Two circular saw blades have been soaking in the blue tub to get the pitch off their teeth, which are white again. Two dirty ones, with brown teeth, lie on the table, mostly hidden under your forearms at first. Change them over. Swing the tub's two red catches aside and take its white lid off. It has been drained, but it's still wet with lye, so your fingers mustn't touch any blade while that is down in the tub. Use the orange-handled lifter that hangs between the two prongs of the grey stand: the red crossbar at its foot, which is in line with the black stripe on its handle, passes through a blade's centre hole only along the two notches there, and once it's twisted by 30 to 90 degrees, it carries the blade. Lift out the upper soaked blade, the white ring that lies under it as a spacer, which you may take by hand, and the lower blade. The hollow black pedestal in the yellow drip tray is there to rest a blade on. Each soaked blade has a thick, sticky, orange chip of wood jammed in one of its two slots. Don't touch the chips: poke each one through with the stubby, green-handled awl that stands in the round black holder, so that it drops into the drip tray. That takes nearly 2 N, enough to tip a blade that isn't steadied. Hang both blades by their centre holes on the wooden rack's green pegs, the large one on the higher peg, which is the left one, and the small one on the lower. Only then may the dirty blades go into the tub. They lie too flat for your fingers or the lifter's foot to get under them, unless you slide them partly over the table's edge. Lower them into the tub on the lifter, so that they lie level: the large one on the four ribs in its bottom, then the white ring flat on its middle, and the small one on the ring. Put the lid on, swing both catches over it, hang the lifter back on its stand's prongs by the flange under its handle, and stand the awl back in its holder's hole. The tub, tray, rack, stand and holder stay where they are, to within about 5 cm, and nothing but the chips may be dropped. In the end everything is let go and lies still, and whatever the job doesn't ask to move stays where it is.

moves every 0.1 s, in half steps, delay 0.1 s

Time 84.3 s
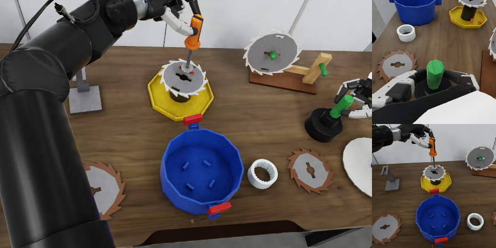C557 R623651365421559484478497597022e667614283 L524616385581557487523489597024e466576303

R500500498500500500510 L438496469500486500490
L413496458500480500490
R500474500 L388500444500478502490e393486423
R500450500e509490493 L377502439500476500490e391496413
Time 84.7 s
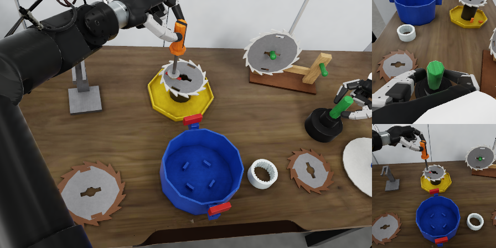C557 R623651365421559483478498597026e667613283 L512616379582557494515489598024e455572296

R502432502e511482491 L375508437501472496490
R502422502 L376516435500472498490
R488422496494506503500 L380534433500474500490
R475418491487510506500 L382546435500476500490
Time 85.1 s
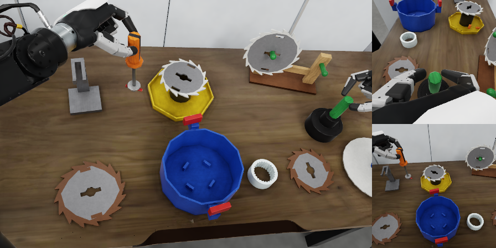C557 R623640365420558484479499598026e669610281 L489617368582557509497488599024e437572280

R451440477474518515500 L386554448498478500490e447532426
R434462469463526519500 L393556457498478500490e456538436
R423490461455528522500 L419540487498482498490
R417506458452530524500 L442526512500488498490
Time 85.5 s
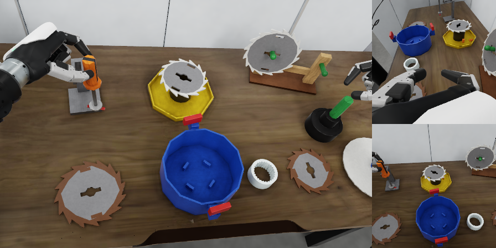C557 R616629363413548487493514599026e672604279 L470626359579558519485489598024e428575268

R419522461451530520500 L474506517
R424528465449530515500 L497500510
R420530477449532517500 L504498503
R414534480451530518500 L506498501
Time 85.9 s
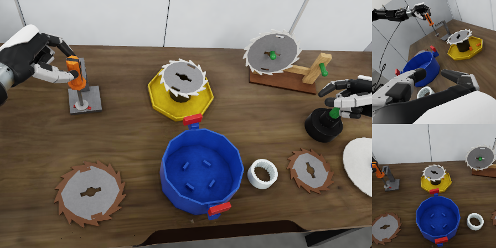C557 R599633356403522499511552585026e671591284 L462629360578558524479489597024e427578267

R408534492453528520500 L504498501e497514495
R406538497453526522500e450516568 L504498503e495514495
R406548507452528524500e442520573
R407550518455530522500
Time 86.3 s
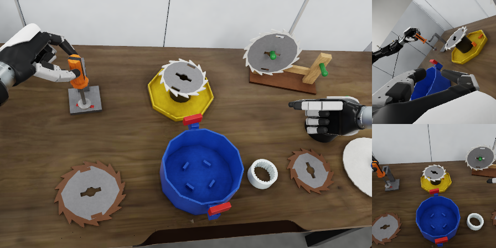C557 R582641356402508516516581557026e663591295 L463628361579557524480488597024e427579266

R405556528455532522500
R405558533452532524500
R398558539454530524500
R397556545457530522500e401556557
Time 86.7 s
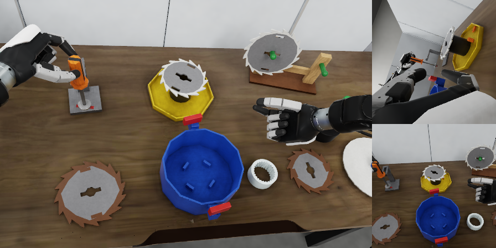C557 R565650361407501537510597524026e649600308 L463629361579557523480488597024e427579266

R397546549465524517500
R398536551474518513500
R417520547487512508500
R430506541495504503500e425538518 Le497510494
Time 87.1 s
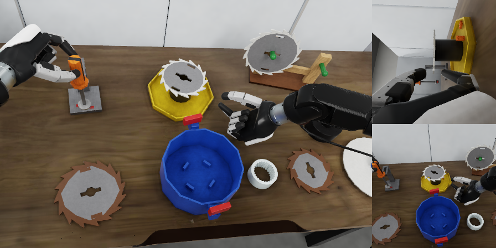C557 R548660369414501551502600501026e632608317 L463629361579557523480488597024e427580266

R443498533e438534510 Le495512493
R453496532
R456502524
R458502525
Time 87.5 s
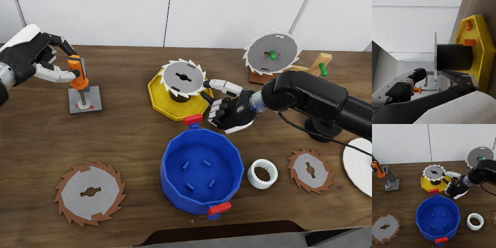C557 R537659377415500553499600499026e620613320 L463629361579557524479488597024e426581266

R472498514
R487496506e486508500
R496498499e496510497
hold
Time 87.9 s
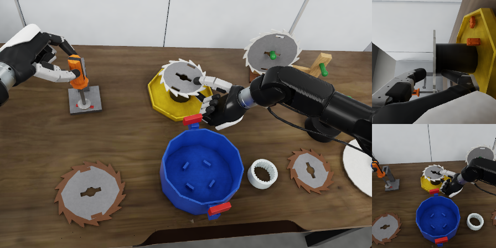C557 R530659379415500552499600499026e612614321 L463629361579557524479488597024e426581266

R502504498
hold
hold
hold
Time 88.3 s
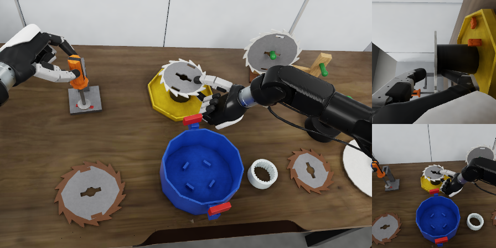C557 R531659379415500552499600499026e612615321 L463629361579557524479488597024e426581266

R500500500500500500471 L497500506
R500500500500500500471 L496500514
R500500500500500500493 L493502525
L489502533
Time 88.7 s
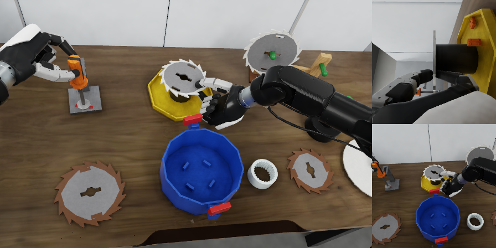C557 R531659379415500552499600499003e613615321 L462630362578558523479489597024e427582267

L490500541
L490498547
L492502543
Re499512496 L493508535e515534524
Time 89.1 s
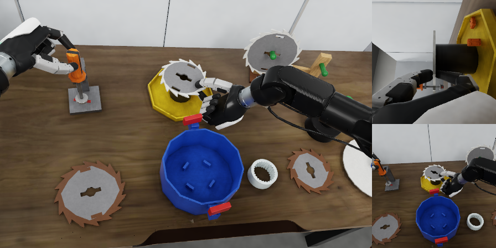C557 R531659379415500552499600499003e613615321 L460632368578558522480490597024e429585272

Re499512496 L497516520e509534511
L499520508
L496518499
L496508499
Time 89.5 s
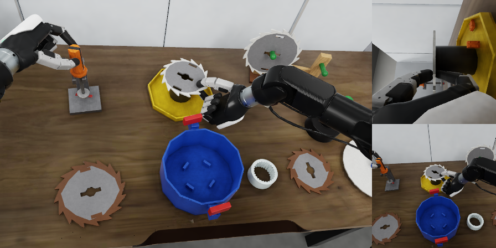C557 R532659380415500553500600499003e613616321 L460634372579557523480488597024e431590275

hold
hold
hold
hold
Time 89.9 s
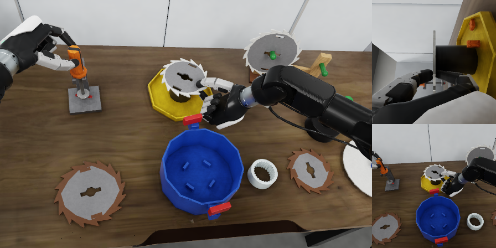C557 R531659380415500553499600499003e613616321 L459634372579557523479488597024e431590275

hold
R500486500 L500500500500500500514
R500472500 L500500500500500500514
R508456499503498496500 L500500500500500500513
R514444500505496495500
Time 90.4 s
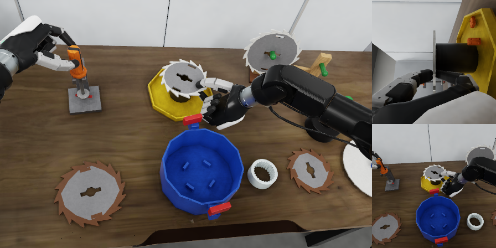C557 R531658378414502552501600498003e614615321 L459634372579557524479488597026e431590275

R549442497515482482500 L500476500
R578450488522468469500 L500452500
R603464486526460459500 L502430498
R609474487528460455500 L502412498500502502500e490460485
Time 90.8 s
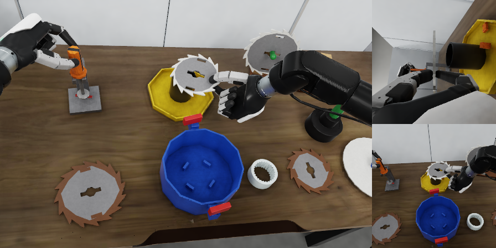C557 R540650376408509538514599509003e620604322 L459631372579558523480489597027e431588274

R619476486531456450500 L505430478497508508500e487458476
R630476481534450444500e468278484 L509448461494512511500
R649474486537446438500 L512494429487520522500
R663474490537442432500 L513530403482526532500
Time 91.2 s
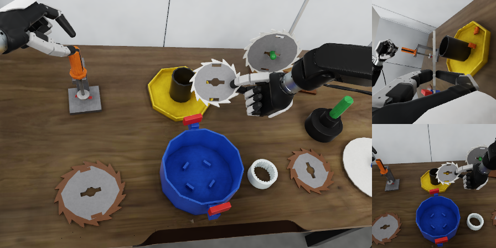C557 R553648372405526517530591529003e622576322 L461620367576563516486491599027e428580270

R663470502535448436500e497382465 L517560387479530536500
R634468508531458448500 L518574383477530535500
R603474512528460459500 L520578382475530535500
R591482514523460461500 L520578382475532535500
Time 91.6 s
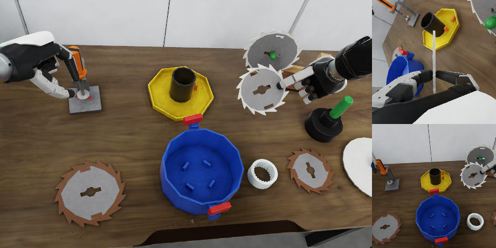C557 R579644373419559497546566560003e621557318 L463630349562579496505501600027e426575263

R592486523523462461500 L520576382477532535500e491496475
R593486529525462461500 L520578382477530535500e493502481
R592486535525460461500 L522582386477528533500
R592488539526460459500 L523584390478528529500
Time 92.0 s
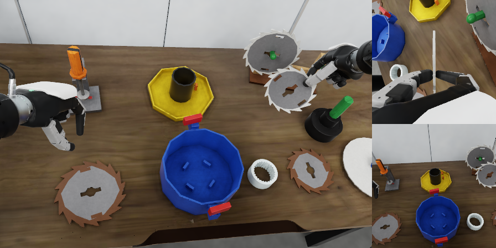C557 R599643377446583486537538585003e624553315 L466648325532590471525522594027e424574258

R595492547526462459500e541518493 L519594406478522525500
R596496551525462461500e551532493 L517598422481518520500
R578508553520474474500 L515590448486512510500
R562524547511484481500 L511578467491506505500
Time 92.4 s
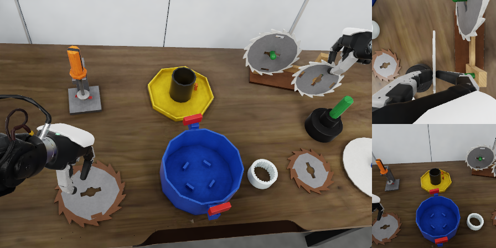C557 R615640387476597492516512598003e629556314 L468665309511590458533537587027e425577261

R537520527505492491500 L504544486
R513510510e514520502 L501518494
R502504500e514510498
L497500504
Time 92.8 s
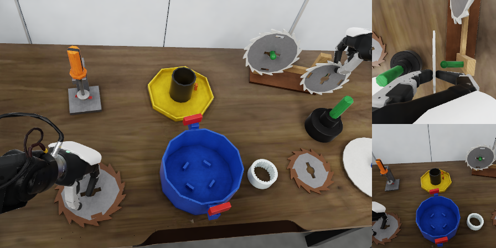C557 R621644391483598494511508599003e631561315 L470673305509588454535541584027e425582264

R504500499 L497500504
R504500499 L497500504
hold
hold
